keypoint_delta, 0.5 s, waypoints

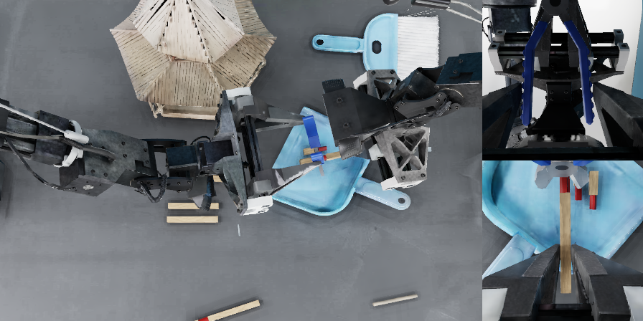R 157 735 226, -33 94 -7, -19 0 98, 7. L 74 657 210, 97 16 17, -18 1 98, 52. Camera 809, -1 96 27, 100 1 0

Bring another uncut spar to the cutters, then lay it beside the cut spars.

R500500500499500507501500493 L500494500501497496500496505
